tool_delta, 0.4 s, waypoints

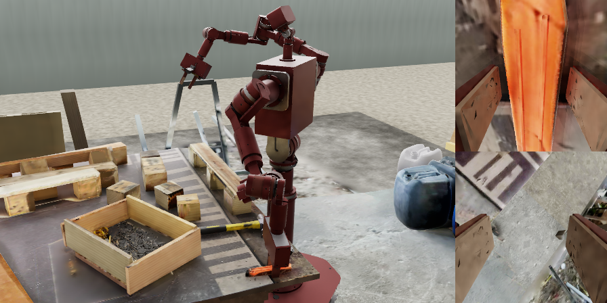R -210 507 2378, -48 85 -21, -81 -34 48, 46. L 136 813 1217, -2 98 17, 16 17 -97, 42. Base. Camera 830, 0 34 94, 100 0 0

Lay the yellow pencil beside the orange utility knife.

R500500500500500500499 L502498492500500499499 B500500500
